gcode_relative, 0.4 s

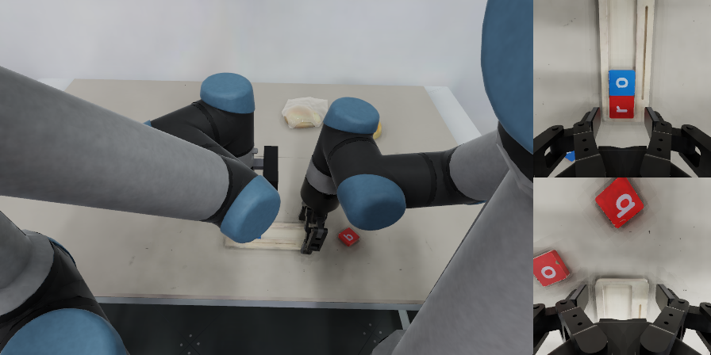R 320 -35 18, 0 16 -99, -100 0 0, 76. L 326 105 45, -1 1 -100, -100 0 1, 50. Camera -116 41 593, 72 1 -70, 2 -100 1

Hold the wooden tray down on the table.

T1 G91 G1 X0.4 Y0.0 Z0.9 A0.0 B-0.1 C-0.4 S51.0
T2 G91 G1 X-0.3 Y0.2 Z-0.6 A0.1 B0.1 C0.1 S49.6
